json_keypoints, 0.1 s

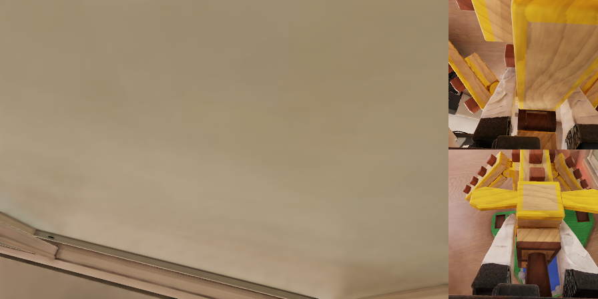R 205 83 283, 14 89 -43, 96 -23 -17, 31. L 238 273 212, -25 -41 -87, 96 -23 -17, 31. Camera 521 97 952, -45 -9 -89, -19 98 0
{"right": {"points": [188.4, -24.3, 334.1, 180.2, 88.7, 287.0, 229.1, 77.0, 278.1]}, "left": {"points": [267.9, 322.7, 316.7, 262.2, 267.2, 207.4, 213.1, 279.0, 216.0]}}

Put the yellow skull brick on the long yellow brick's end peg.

{"right": {"points": [188.4, -29.3, 334.1, 195.0, 80.2, 284.5, 214.2, 75.7, 281.0]}, "left": {"points": [267.0, 323.7, 314.9, 246.7, 270.2, 208.9, 227.5, 274.9, 212.2]}}
